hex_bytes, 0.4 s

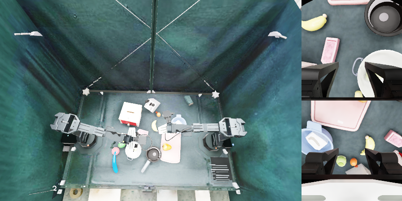R 142 1077 294, -8 97 24, -97 -2 -23, 55. L -63 1109 222, 42 90 12, -5 16 -99, 47. Camera 1207, 2 90 43, 100 -3 0

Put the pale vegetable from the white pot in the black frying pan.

6978168038429779BA00075499F84A82E52E9C9295
